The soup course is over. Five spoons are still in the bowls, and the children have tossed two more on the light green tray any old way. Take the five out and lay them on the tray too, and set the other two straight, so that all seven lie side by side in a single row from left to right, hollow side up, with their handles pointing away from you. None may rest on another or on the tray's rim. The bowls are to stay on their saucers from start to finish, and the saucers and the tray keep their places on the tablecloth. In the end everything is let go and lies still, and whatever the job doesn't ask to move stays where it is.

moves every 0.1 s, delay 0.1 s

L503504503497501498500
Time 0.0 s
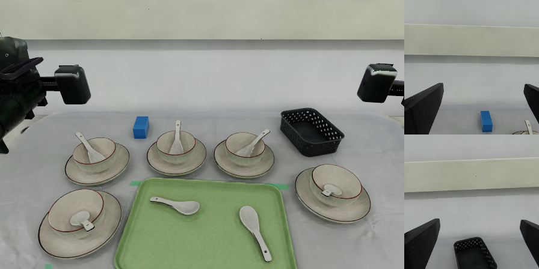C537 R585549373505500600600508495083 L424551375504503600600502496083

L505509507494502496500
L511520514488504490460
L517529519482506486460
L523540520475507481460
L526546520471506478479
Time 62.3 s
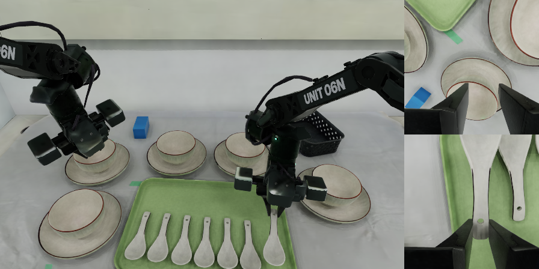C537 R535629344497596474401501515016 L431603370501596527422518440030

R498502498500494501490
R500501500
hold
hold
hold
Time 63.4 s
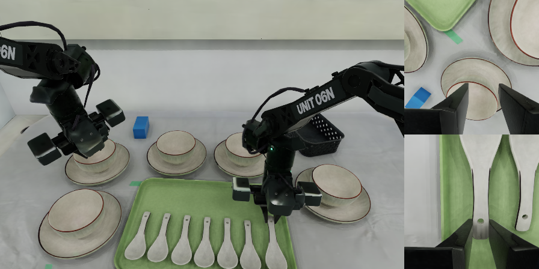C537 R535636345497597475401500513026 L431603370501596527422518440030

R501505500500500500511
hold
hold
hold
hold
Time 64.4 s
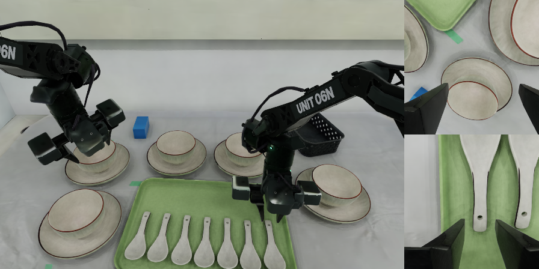C537 R535629346497597474401500513038 L431603370501596527422518440080

R500452502500500500540
R500451500500500500539
R501455499500500500519
R501469498500500500508
R501480499
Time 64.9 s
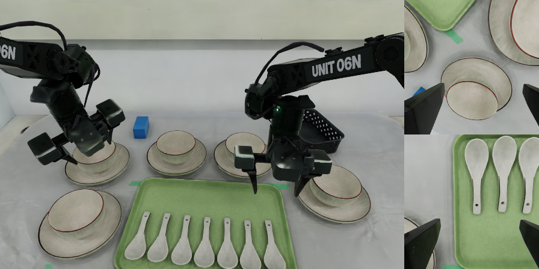C537 R535609346497596474401501513082 L431603370501596527422518439081

R501491499
R500496501
hold
hold
hold
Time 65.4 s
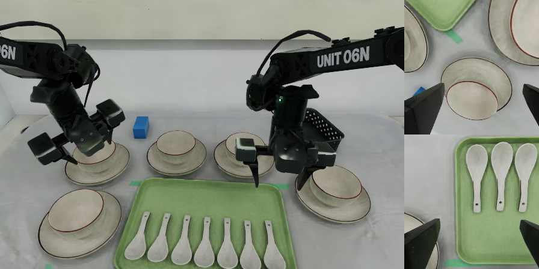C537 R535607346497597474401501513082 L431603370501596527422518439081

hold
hold
hold
hold
hold
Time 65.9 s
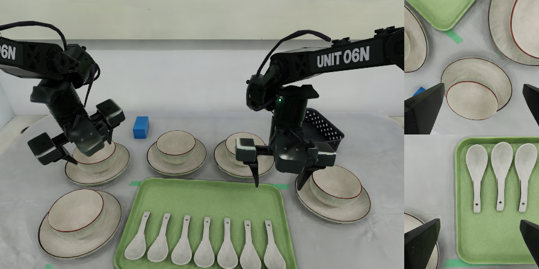C537 R535607346497597474401501513082 L431603370501596527422518439081

hold
hold
hold
hold
hold
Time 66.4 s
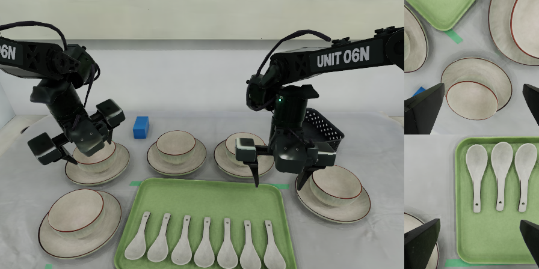C537 R535607346497597474401500513082 L431603370501596527422518439081

done
